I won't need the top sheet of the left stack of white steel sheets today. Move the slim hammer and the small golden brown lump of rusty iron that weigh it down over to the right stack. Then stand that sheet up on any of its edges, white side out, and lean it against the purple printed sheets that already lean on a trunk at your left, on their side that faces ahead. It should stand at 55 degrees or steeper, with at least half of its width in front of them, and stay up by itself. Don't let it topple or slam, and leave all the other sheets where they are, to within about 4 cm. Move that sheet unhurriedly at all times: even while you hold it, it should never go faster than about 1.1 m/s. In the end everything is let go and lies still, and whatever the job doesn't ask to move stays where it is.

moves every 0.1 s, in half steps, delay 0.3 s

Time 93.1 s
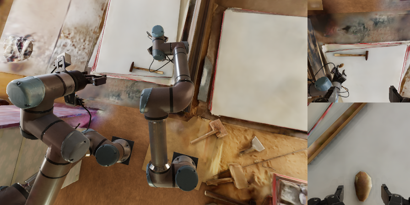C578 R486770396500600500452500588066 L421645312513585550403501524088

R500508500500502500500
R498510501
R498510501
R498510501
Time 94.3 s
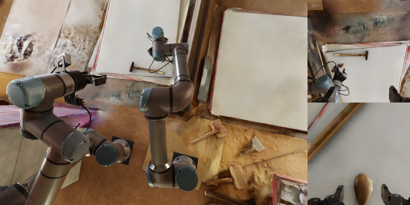C578 R486774396500600500453500588066 L421645312513585550403501524088

R501506502
R501506502
R501506502
R500508500
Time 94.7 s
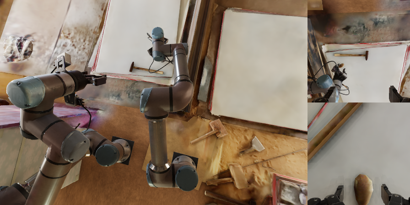C578 R486775396500600500453500588066 L421645312513585550403501524088

R500508500
R500508500
R500508500
R500510500
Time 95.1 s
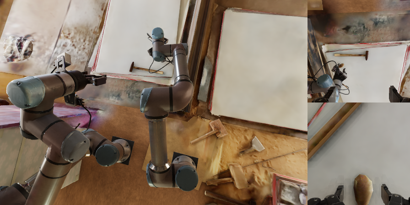C578 R486775396500600500453500588066 L421645312513585550403501524088

R500510500
R500508500
R500508500
R500506500
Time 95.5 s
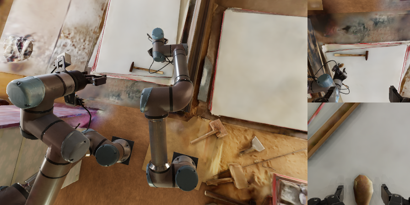C578 R486776396500600500453500588066 L421645312513585550403501524088

R500508500
R500508500
R500508500
R500508500
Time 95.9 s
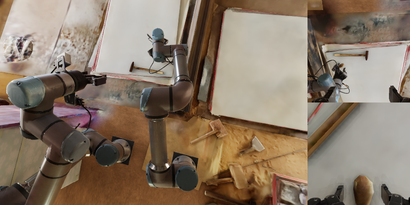C578 R486777396500600500453500588066 L421645312513585550403501524088

R500508500
R500508500
R500508500
R500508500
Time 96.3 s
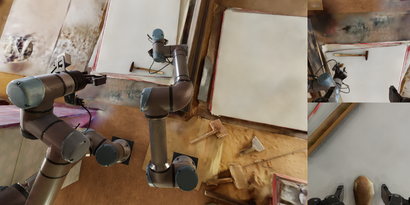C578 R486778396500600500453500588066 L421645312513585550403501524088

R500508500
R500508500
R500506500
R500506500
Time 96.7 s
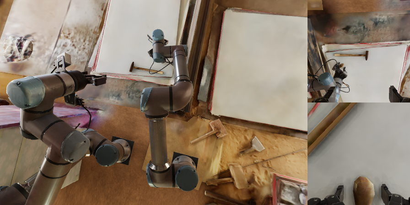C578 R486779396500600500453500588066 L421645312513585550403501524088

R500506500
R500506500
R500508500
R500500500
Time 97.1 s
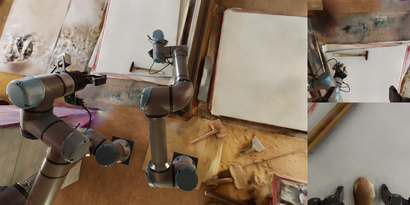C578 R486780396500600500453500588066 L421645312513585550403501524088

hold
R500498500
R501496497
R501494497
R501492497
R499492496
R501490497
R501490497
R500486500
R500482500
R500482500500500500460
R501482502500500500460
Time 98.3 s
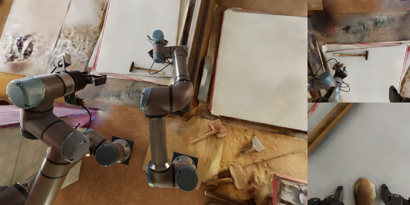C578 R486780396500600500453500588066 L421645312513585550403501524088

R501486502500500500460
R499488503
R499488503502500499460
R499492503503500501461
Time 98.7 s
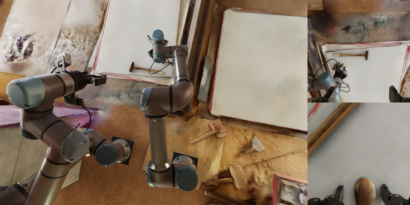C578 R486779396500600499453501588060 L421645312513585550403501524088

R499492503503500501463
R499492503503500501463
R499494503500500500463
R500496500
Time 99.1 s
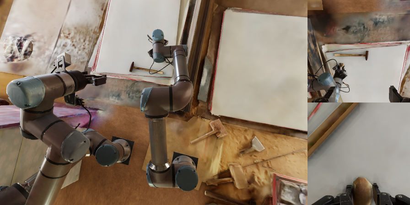C578 R486779396500600499453501588038 L421645312513585550403501524088

hold
hold
hold
R500452500
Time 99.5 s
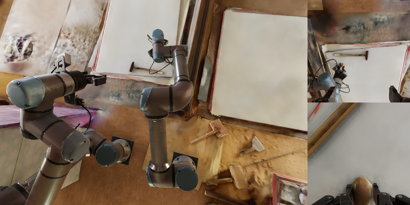C578 R486778396500600500453500588038 L421645312513585550403501524088

R500404500
R517360496
R533330492
R533364492
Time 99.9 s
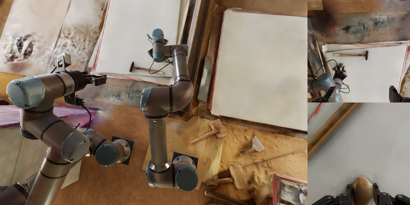C578 R486777396500600499453500588038 L421645312513585550403501524088

R562368485
R582374479
R610374471
R631372466
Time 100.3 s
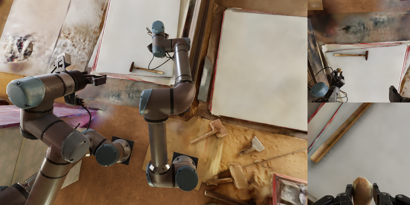C578 R488759396500600500453500588038 L421645312513585550403501524088

R608404472
R616406469
R622404467
R634396464
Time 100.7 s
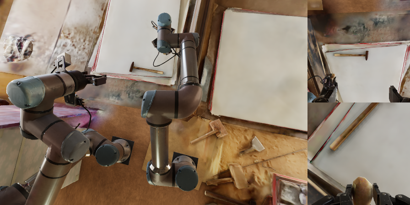C578 R499744393500600500453500588038 L421645312513585550403501524088

R608416472
R616412469
R583438477
R560458482
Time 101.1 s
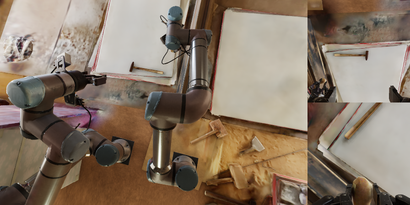C578 R513732389500600500453500588038 L421645312513585550403501524088

R537476490
R520490494
R512498497
R506500498
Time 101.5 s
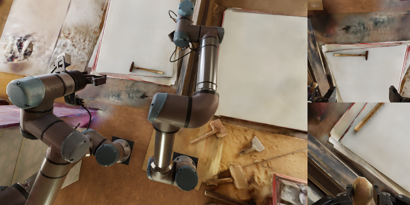C578 R524723387500600500453500588038 L421645312513585550403501524088

R504500499
hold
hold
hold
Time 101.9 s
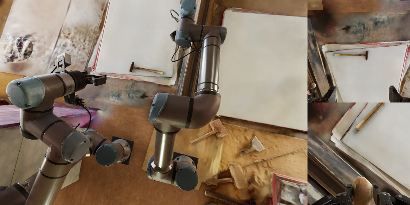C578 R526722386500600500453500588038 L421645312513585550403501524088

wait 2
R502504499
R515510497500496500490
R536520493500492500490
R563532487500486500490
R589544479502480499490
R614558470502476499490
